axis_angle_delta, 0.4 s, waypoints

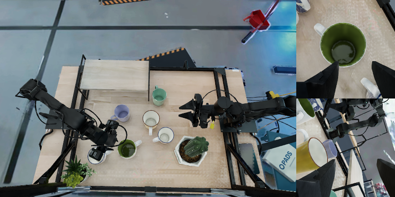R -4 -142 229, -5 100 -6, 38 8 92, 50. L -160 183 171, -22 -49 -84, -92 38 3, 40. Camera -288 16 1037, 40 0 -92, 2 -100 0

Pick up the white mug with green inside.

right position: 1.6 1.7 4.4; rotation: 0.90 -0.42 -0.10 15.1; gripper: 5.0
left position: -2.5 -0.8 -1.3; rotation: 0.74 -0.52 -0.43 11.3; gripper: 3.8
